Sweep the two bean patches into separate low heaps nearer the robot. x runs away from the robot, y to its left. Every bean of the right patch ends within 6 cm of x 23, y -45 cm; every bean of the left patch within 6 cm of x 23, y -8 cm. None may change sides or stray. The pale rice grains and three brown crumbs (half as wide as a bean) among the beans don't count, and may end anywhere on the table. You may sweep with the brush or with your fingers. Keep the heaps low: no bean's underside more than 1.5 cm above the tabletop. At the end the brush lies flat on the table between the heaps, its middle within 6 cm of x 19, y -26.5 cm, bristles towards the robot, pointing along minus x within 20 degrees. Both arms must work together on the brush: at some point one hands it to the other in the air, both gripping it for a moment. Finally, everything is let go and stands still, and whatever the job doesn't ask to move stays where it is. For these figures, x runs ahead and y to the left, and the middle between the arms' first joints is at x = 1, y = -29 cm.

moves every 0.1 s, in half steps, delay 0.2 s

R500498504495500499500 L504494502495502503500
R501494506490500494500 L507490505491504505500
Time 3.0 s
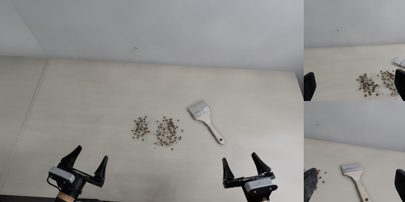C563 R580677288483513598598496517100 L456676292537511592593488465100

R499488519476500491500 L522476515481508511500
R501482530466500485500 L534466524473512518500
R497484552454500480500 L554462543462516526500
R497488571445498476500 L568464558454518533500
R493506592438494473500 L586478573452520537500
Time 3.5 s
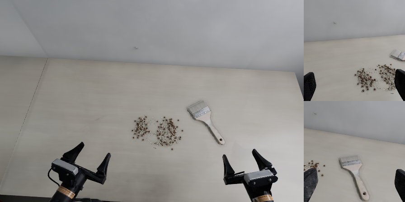C563 R580675291485528595598494517100 L459672294539525589592490462100

R492520603437492474500 L598494582451522539500
R490548612434490478500 L607522586452522541500
R490568616434490480500 L611542586453522543500
R493594612436488484500 L613566576457520541500
R493612608437486486500 L610584568459520542500
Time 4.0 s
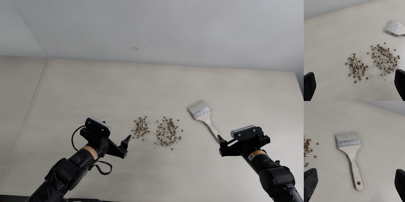C563 R578678312490569572595486526100 L478670311538563567588498452100

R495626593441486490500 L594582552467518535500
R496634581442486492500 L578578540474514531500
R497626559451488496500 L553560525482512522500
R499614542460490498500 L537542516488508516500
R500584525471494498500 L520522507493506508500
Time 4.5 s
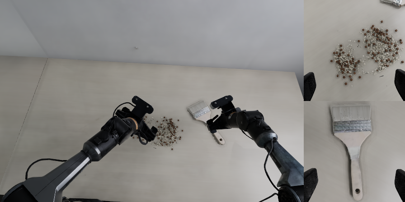C563 R577704333492594534591493540100 L498687323526587543581505441100

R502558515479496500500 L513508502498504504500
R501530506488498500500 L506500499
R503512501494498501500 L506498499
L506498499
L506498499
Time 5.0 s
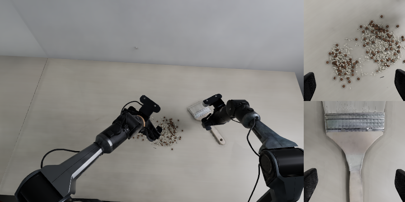C563 R576719338493598517590499545100 L501691325522589539579506440100

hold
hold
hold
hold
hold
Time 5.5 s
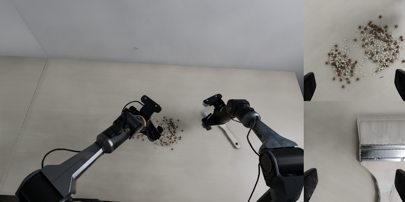C563 R577719337492598516589500545100 L502691325523589539579507439100

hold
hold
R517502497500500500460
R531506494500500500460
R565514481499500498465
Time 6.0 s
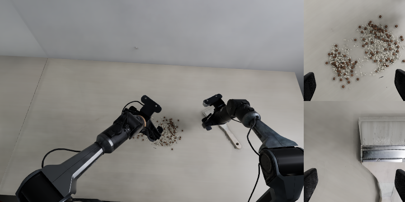C563 R577719337492598516589500545093 L502691325523589539579507439100

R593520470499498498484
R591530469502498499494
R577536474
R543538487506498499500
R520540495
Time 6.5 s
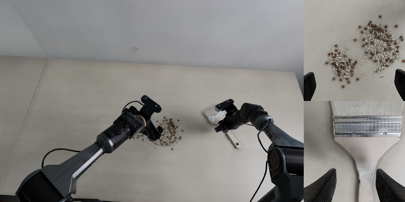C563 R592724332492599513589502545051 L502691325523589539579507439100

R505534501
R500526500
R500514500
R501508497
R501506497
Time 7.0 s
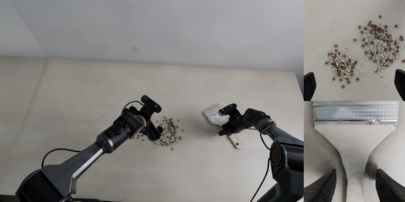C563 R596730332492599515589500546051 L502691325523589539579507439100

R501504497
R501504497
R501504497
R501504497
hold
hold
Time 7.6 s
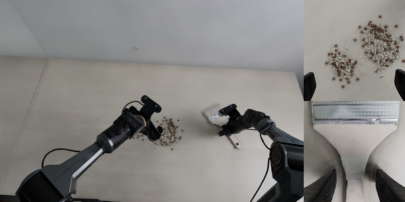C563 R596730331492598515589500546051 L502691325523589539579507439100

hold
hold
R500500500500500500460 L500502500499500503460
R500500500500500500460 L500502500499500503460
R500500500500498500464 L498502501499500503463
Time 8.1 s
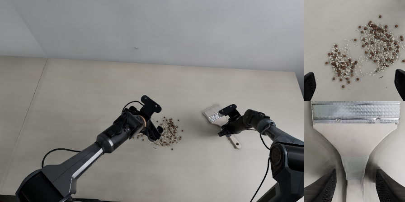C563 R596730331492598516589500545044 L502691325522589539579507439093

R500500500500498500480 L498502501501500502482
R500500500500500500480 L498500501500500500494
R500500500500500500480
R500492500
R500486500
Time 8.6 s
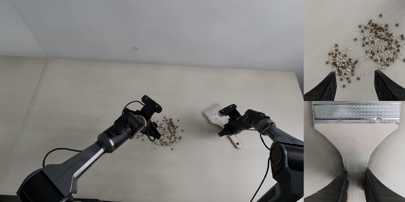C563 R596730331492598516589500546021 L502691325521590538578508438048

R497464502499504503490
R493442504500508504490
R480426514502524512490
R470418524505538518490
R453428534505558529490
R439438539504570539490
R428444543501576546490
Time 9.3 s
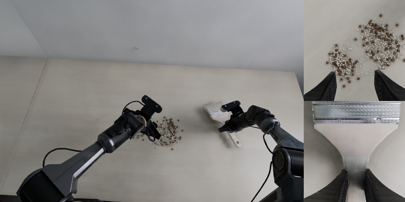C563 R593722332488598516594507533021 L502691325521590538578508438048

R425444545500578548490
R425440545497578550490
R426438547495576551490
R426434547492576555490
R427432546491574556490
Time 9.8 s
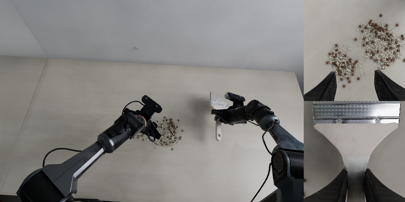C563 R581715340471592525592535480021 L502691325521590538578508438048

R428428543487570558490
R428426543485568559490
R428422543483566563490 L513494506501498495500
R429420541481564564490 L527488515503498489500
R432416539478560566490 L560468537507496473500
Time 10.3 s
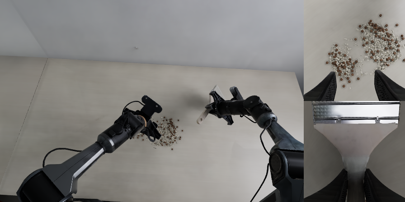C563 R569706348455581536550557435021 L502691325522590538578508438048

R433414536476558567490 L589452555511496459500
R435410535472554569490 L609430574516492447500
R433408531472552571490 L614416587519490441500
R440410528472544569490 L606404596522488437500
R444416523474538563490 L599396600521486435500
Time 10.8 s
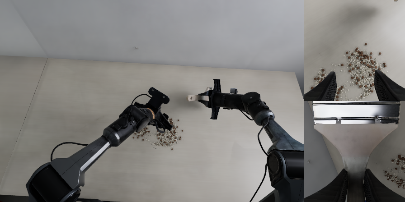C563 R557694356441566547490551415021 L516684333540581543580493441048

R456428516481526548490 L583406598520484442500
R465442511488516535490 L573416596520484450500
R475456505496506521490 L561450583514488464500
R481464499500502512490 L552480571509492476500
R483470498502498508490 L542502557505494488500
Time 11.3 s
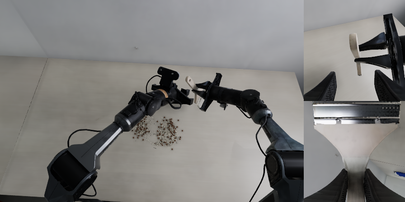C563 R551684361434554553454528416021 L536667352562555556578468446048

R484474496503496505490 L533512546504496495500
R484472496505496504490 L523508533
R484474496505496504490 L516504521
R486476496504496502490 L509498511
R492480498 L504494507
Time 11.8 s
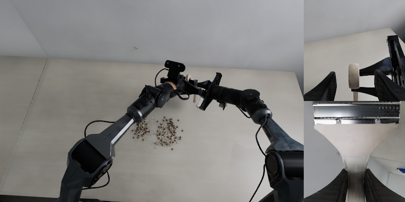C563 R550684361434552554453526416021 L544669361564549559577464447048

R497486499 L502492503
R499494498 L502492503
L502492503
L502492503
L501494502
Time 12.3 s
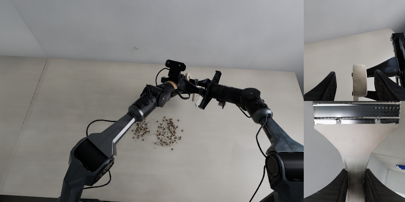C563 R548680361432550554453527416021 L545670362564549560577464447048

hold
hold
hold
L502498499501500497460
L502498499501500497460
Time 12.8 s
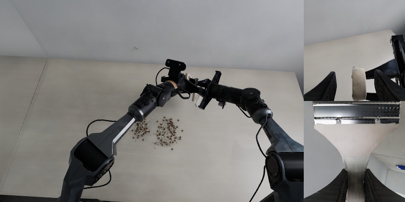C563 R548680361432551553453527416021 L545669363563548560577464447048

L502500499501500497467
L502502499500500500486
L500502500500500500491
L500502500500500500491
L500502500500500500491
